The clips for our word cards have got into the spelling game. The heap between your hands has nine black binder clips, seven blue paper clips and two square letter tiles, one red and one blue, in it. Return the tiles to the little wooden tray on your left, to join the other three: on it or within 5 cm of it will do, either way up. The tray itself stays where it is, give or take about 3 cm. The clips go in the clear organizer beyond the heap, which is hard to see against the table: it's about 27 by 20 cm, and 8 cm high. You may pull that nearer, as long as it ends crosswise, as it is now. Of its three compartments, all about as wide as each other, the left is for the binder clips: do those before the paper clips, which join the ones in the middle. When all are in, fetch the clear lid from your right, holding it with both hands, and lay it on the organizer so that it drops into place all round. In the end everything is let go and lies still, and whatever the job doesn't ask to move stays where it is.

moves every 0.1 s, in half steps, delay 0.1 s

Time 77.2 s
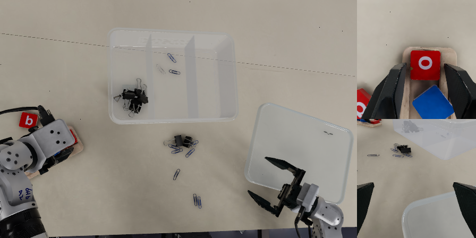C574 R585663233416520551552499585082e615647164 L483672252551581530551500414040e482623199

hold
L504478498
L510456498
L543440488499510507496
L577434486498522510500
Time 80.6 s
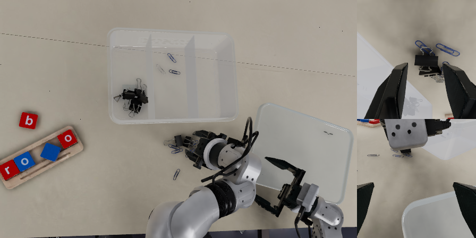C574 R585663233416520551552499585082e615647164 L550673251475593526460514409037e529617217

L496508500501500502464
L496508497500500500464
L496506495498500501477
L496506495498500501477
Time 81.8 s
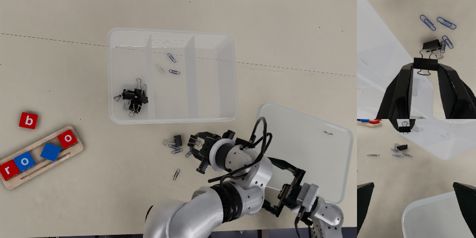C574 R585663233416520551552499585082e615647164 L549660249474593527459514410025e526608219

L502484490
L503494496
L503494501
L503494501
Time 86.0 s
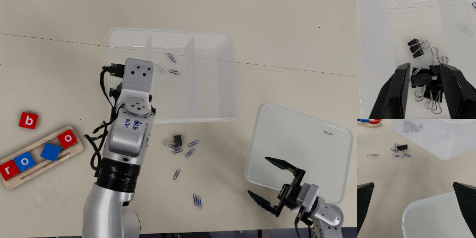C574 R585663233416520551552499585082e615647164 L515663280506582557599500489032e504618216

hold
hold
hold
L504474494
L507448488
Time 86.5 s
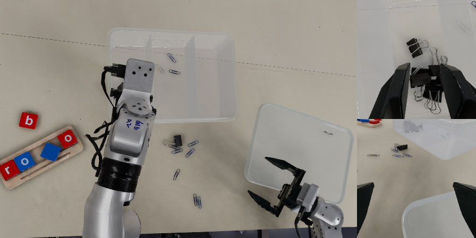C574 R585663233416520551552499585082e615647164 L515662280504582558599502489032e502619215

L511422462513502494500
L510410442525502492500
L532406418544522486500
L554406408555542481500
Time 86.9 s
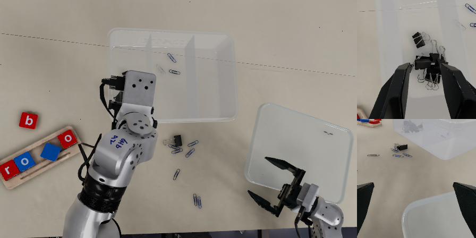C574 R585663233416520551552499585082e615647164 L515652270507575566599502488032e494624209

L571434411549566481500
L588454425538584482500
L585490442524590495500
L575516449516590506500
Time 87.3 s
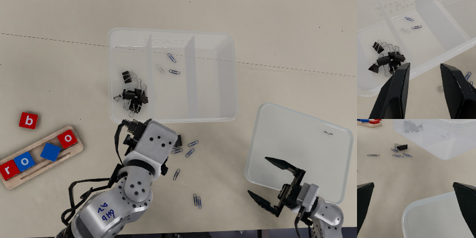C574 R585663233416520551552499585082e615647164 L529645255547557568583498444032e485629199

L562558462508588525500
L549588472502582541500
L526594490500562547500
L508594498497542546500
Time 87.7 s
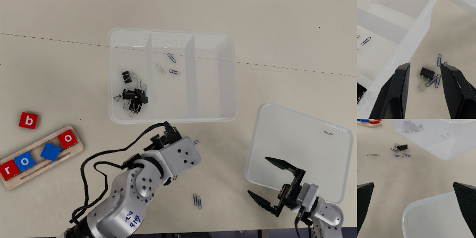C574 R585663233416520551552499585082e615647164 L541655250564565540543512411032e485626200

L496562502498520529500
L491530504500506513500
L491508504
L494500505
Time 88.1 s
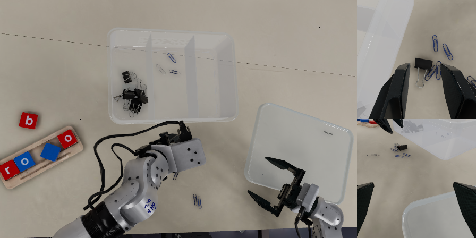C574 R585663233416520551552499585082e615647164 L541663250559573533532516407032e487625204

L494500505
L494500505
L494498505
L495496504
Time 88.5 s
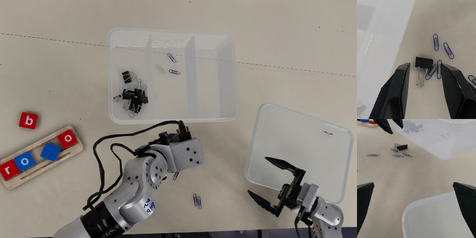C574 R585663233416520551552499585082e615647164 L541663250559574534533516407032e487625203

L497498504
hold
hold
hold
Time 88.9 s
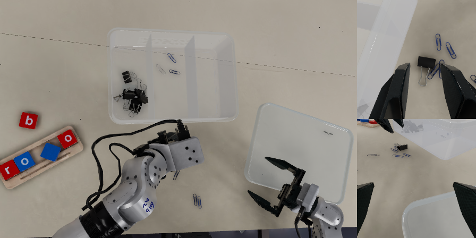C574 R585663233416520551552499585082e615647164 L541663250559573534534516407032e488626204

hold
L511524504
L520546510
L518558509
L508556507
L502538504
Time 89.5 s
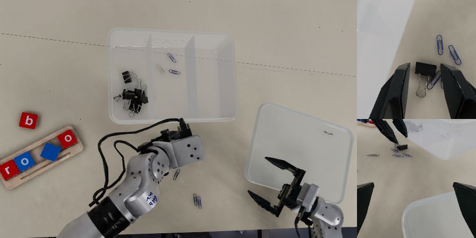C574 R585663233416520551552499585082e615647164 L543672252559573534534516407032e490629204

L503520501
L502508499501500502469
L503506496499500503469
L502504495498502501477
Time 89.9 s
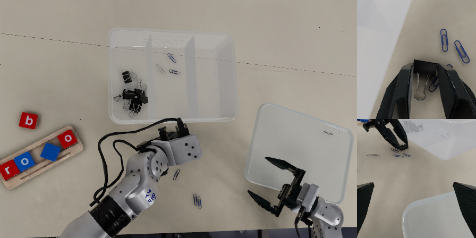C574 R585663233416520551552499585082e615647164 L543673252559573535534517408025e491630204

L502504495498502501477
L504504494498502501477
L502486495
L502466495
L504436494
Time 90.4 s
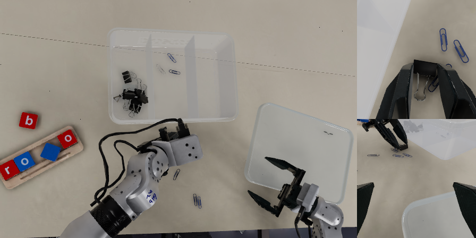C574 R585663233416520551552499585082e615647164 L543672252557574534533517407025e490629204

L506416493
L504422485
L505438478
L504462485
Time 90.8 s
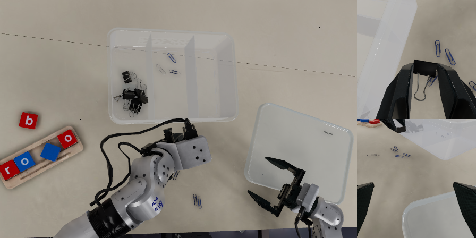C574 R585663233416520551552499585082e615647164 L543660250558574534533517407025e489624205

L504480494
L501490502
L502490504
L502492504
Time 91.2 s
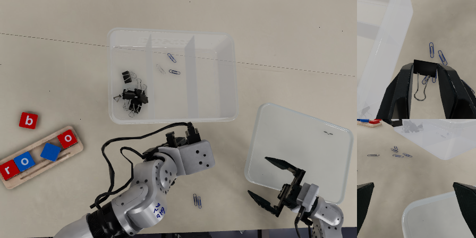C574 R585663233416520551552499585082e615647164 L543658248558574534533516407025e488623205

L502492504
L502494504
L501494502
hold
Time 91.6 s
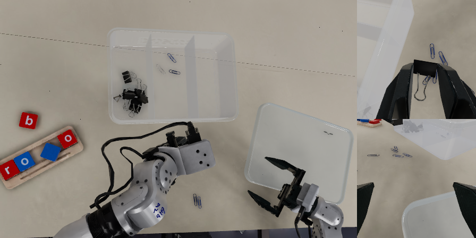C574 R585663233416520551552499585082e615647164 L543657249558574534534516407025e488623205

hold
hold
hold
L488490508502482490490
L477480513504466480490
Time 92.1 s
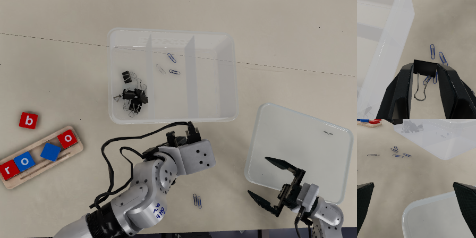C574 R585663233416520551552499585082e615647164 L543656249559572537536517408025e487624204

L458468520505442469490
L447456527507426463490
L431448533506416462490
L421446535503412465490
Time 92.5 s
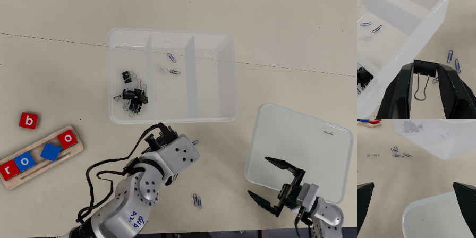C574 R585663233416520551552499585082e615647164 L534651254551559562573508432025e487630199

L401462547490414485490
L387480556475418499490
L408522572457440512490
L441558581446458512490
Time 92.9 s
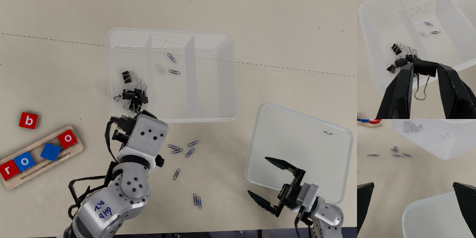C574 R585663233416520551552499585082e615647164 L517644265520562576597499475025e493631204

L466588578449474513490
L474602567456480514490
L481598544472488511490
L480586527485492511490
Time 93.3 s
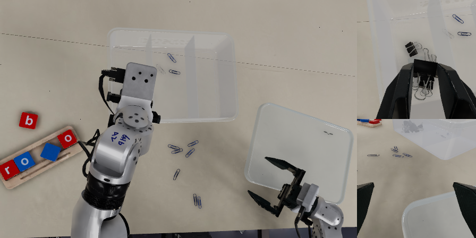C574 R585663233416520551552499585082e615647164 L515656279510580559599497488025e501621214

L489556510495498509490
L505522506499502507490
L509504505501502506514
L504504500501502506508
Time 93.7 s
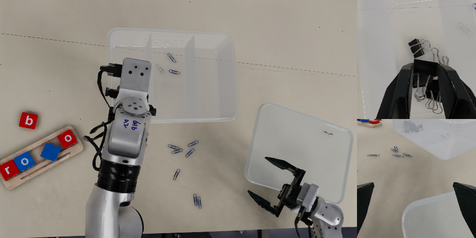C574 R585663233416520551552499585082e615647164 L515663280507582557599498490026e505620216

L500500500501502506505
hold
hold
hold
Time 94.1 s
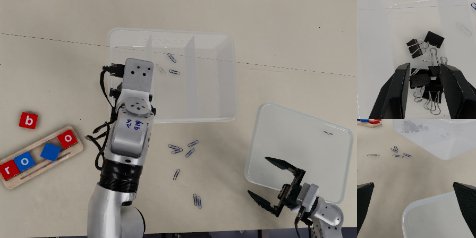C574 R585663233416520551552499585082e615647164 L515663280507582557599499490032e505620216

hold
hold
hold
hold
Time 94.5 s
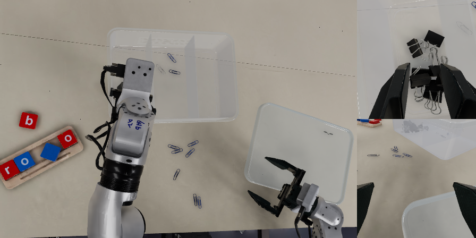C574 R585663233416520551552499585082e615647164 L515663280506582557599501489032e505620216

hold
L505480496
L508458489
L510432473509502496500
L509418458516502492500
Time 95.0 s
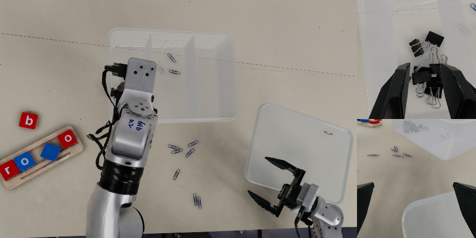C574 R585663233416520551552499585082e615647164 L515658278503581558599504490032e503623214

L517418432535506490486
L522418415549508488486
L536438403555516485493
L542454402553522486500e461572408
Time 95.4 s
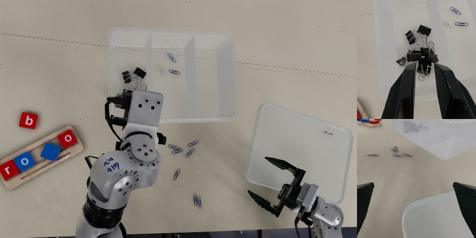C574 R585663233416520551552499585082e615647164 L518647262511564576599501485019e498637202

L555488401540528490500e456554403
L573508401529532491500
L582528406514532491500
L566542411502526499500
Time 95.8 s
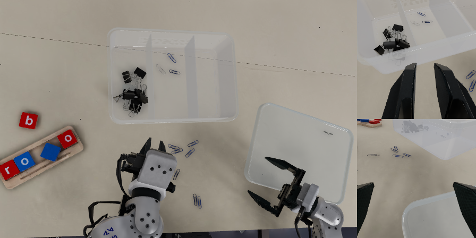C574 R585663233416520551552499585082e615647164 L528649246526552582595500470019e494645189

L558562417486522507500e496514453
L555576419475520512500e496508469
L543574433470514512500
L539564442470510507500
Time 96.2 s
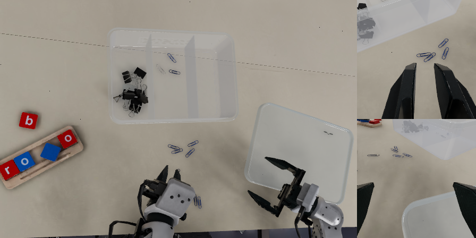C574 R585663233416520551552499585082e615647164 L537659234531560574591503459019e495649182

L522542463478506504500
L509526476487502502500e496498495
L502514486493502499500e491496495
L502508490494500496500
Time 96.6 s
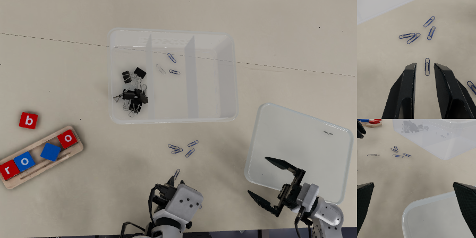C574 R585663233416520551552499585082e615647164 L539664231531566568590503456019e496649182

L503506492495500498500
L501506493
L501508493
L501506493
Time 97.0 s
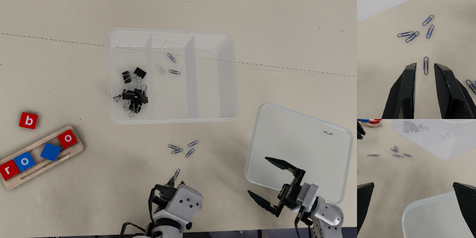C574 R585663233416520551552499585082e615647164 L539664230531567567590502456019e496649182

L501502497
L501500497
L502500499
hold
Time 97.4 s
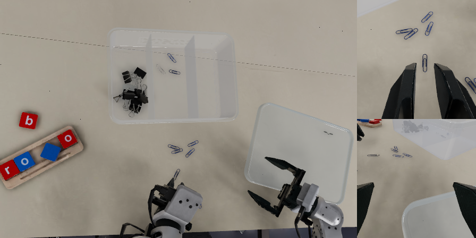C574 R585663233416520551552499585082e615647164 L540665230532567567590501456019e496649181

hold
L504514505
L507528510
L505546515
L506554517
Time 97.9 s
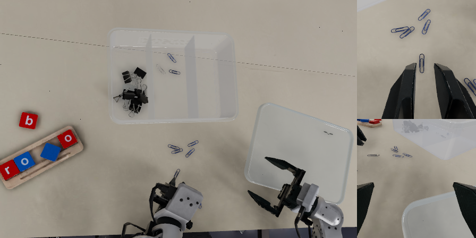C574 R585663233416520551552499585082e615647164 L542670230533568565590499455019e496650180

L502546514
L498536510
L497520504
L496512502
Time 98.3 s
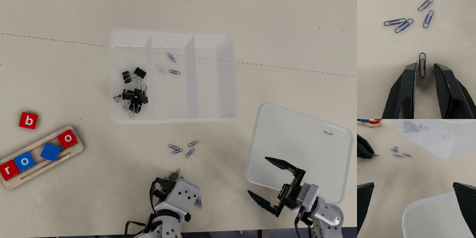C574 R585663233416520551552499585082e615647164 L543674232533566567590499456019e496650179

L494512496497502504482
L493512494497502504482
L495510494497502504494
L495510494
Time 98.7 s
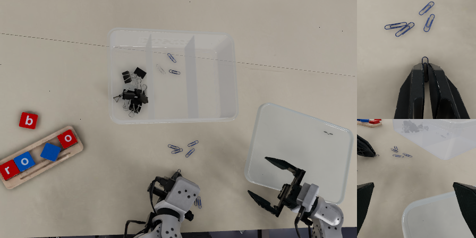C574 R585663233416520551552499585082e615647164 L543674233534565568590499456006e496650179

L493510494
L495510494
L495490494
L493470494
L494442501
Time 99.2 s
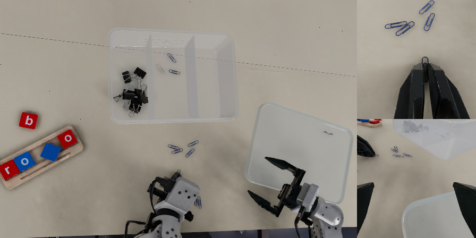C574 R585663233416520551552499585082e615647164 L542674232532568566590501456006e497650181

L500416513
L498424519
L496442520e478464561
L493472514e468468540
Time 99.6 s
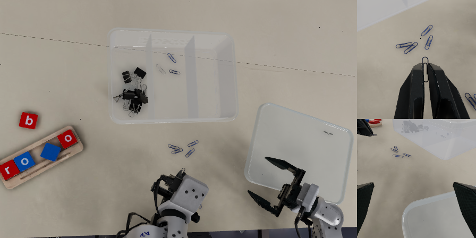C574 R585663233416520551552499585082e615647164 L541661235532567567589502455006e499649187

L500488504
L508496498496500495496
L501496502
L500496504
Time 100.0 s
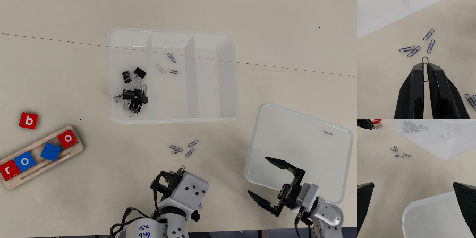C574 R585663233416520551552499585082e615647164 L541660235533568566589501455006e496646191

L500496504
L500496504
L499496503
hold
